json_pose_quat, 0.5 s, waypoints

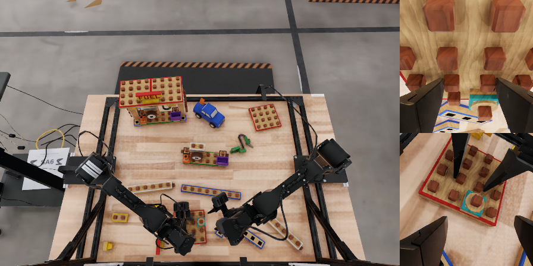R -217 -34 94, -4 67 -74, 87 39 30, 59. L -237 50 31, 3 -50 -86, 100 7 0, 45. Camera -296 6 1050, 42 1 -91, 0 -100 -1
{"right": {"position": [-0.217, -0.034, 0.094], "rotation": [0.197, -0.464, -0.810, -0.301], "gripper": 0.059}, "left": {"position": [-0.237, 0.050, 0.031], "rotation": [0.189, 0.658, 0.707, -0.178], "gripper": 0.045}}

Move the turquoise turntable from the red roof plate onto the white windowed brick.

{"right": {"position": [-0.216, -0.026, 0.066], "rotation": [0.265, -0.600, -0.705, -0.269], "gripper": 0.058}, "left": {"rotation": [0.190, 0.658, 0.706, -0.179], "gripper": 0.032}}
